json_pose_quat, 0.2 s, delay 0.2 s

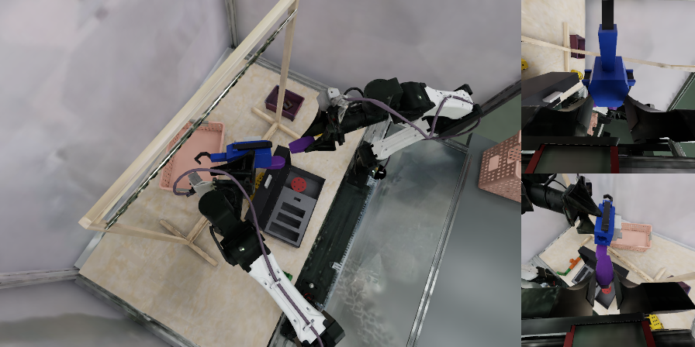R 230 -104 377, 72 62 -31, 61 -78 -12, 34. L 342 12 362, 39 -88 -26, 14 -22 97, 62. Camera 206 209 1007, 14 -27 -95, -89 -46 0
{"right": {"position": [0.230, -0.104, 0.377], "rotation": [0.239, -0.776, -0.231, -0.537], "gripper": 0.034}, "left": {"position": [0.342, 0.012, 0.362], "rotation": [0.599, 0.773, 0.177, 0.114], "gripper": 0.062}}

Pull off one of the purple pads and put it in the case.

{"right": {"position": [0.171, -0.116, 0.259], "rotation": [0.161, -0.817, -0.482, -0.271], "gripper": 0.000}, "left": {"position": [0.342, 0.012, 0.361], "rotation": [0.598, 0.772, 0.182, 0.117], "gripper": 0.022}}
